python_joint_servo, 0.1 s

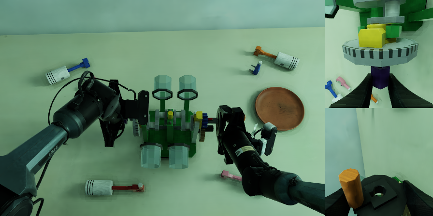R joints 38 96 -26 37 -36 80, 340 -147 110, 84 18 -51, -52 4 -85, 74. L joints -29 104 -72 8 52 60, 347 134 128, 24 -1 -97, -97 6 -24, 25. Camera 18 12 855, 44 0 -90, -2 -100 -1
right.servo_j([0.656, 1.680, -0.454, 0.638, -0.629, 1.403])
right.gripper.move(0.074)
left.servo_j([-0.499, 1.808, -1.259, 0.140, 0.910, 1.048])
left.gripper.move(0.025)

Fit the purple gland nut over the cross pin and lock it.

right.servo_j([0.591, 1.665, -0.430, 0.472, -0.626, 1.488])
right.gripper.move(0.033)
left.gripper.move(0.000)
